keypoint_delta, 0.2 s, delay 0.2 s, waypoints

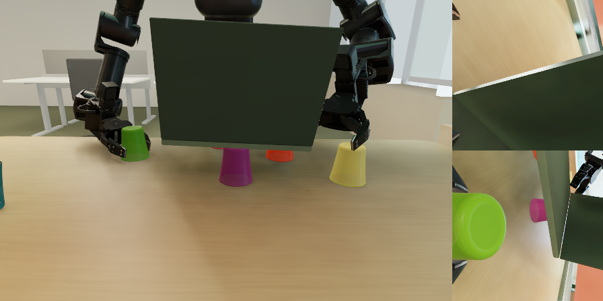R -241 234 730, 75 34 -57, -61 0 -79, 72. L 196 168 554, -53 60 -60, -75 0 66, 107. Camera 261, 0 31 95, 100 -1 0

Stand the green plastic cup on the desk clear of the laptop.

R500500499523499530480499472 L501504503501504501502503501
